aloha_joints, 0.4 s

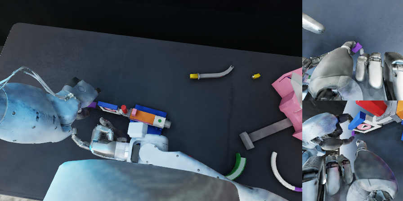R joints 37 -16 17 81 114 -24 -17, 367 179 65, 80 57 -16, 46 -77 -44, 73, tips -63 -51 200, -62 -135 201, -27 -76 98, -7 -80 92, 11 -87 83. L joints 121 -14 -81 102 -65 -28 -28, 440 199 30, 7 20 -98, 98 -17 3, 27, tips -47 78 196, -46 114 196, -22 76 100, -3 78 94, 16 85 83. Camera 201 -15 773, 33 2 -94, 5 -100 0
[2.112, -0.242, -1.416, 1.786, -1.132, -0.494, -0.491, 0.28, -0.047, 0.078, 0.196, -0.046, 0.114, 0.196, -0.022, 0.076, 0.100, -0.003, 0.078, 0.094, 0.016, 0.085, 0.083, 0.654, -0.276, 0.300, 1.409, 1.986, -0.412, -0.291, 0.77, -0.063, -0.051, 0.200, -0.062, -0.135, 0.201, -0.027, -0.076, 0.098, -0.007, -0.080, 0.092, 0.011, -0.087, 0.083]

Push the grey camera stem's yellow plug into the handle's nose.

[2.192, -0.204, -1.446, 1.841, -1.073, -0.506, -0.461, 0.30, -0.047, 0.078, 0.196, -0.046, 0.114, 0.196, -0.022, 0.076, 0.100, -0.003, 0.078, 0.094, 0.016, 0.085, 0.083, 0.772, -0.523, 0.239, 1.844, 1.717, -0.289, 0.148, 0.72, -0.063, -0.051, 0.200, -0.062, -0.135, 0.201, -0.027, -0.076, 0.098, -0.007, -0.080, 0.092, 0.011, -0.087, 0.083]
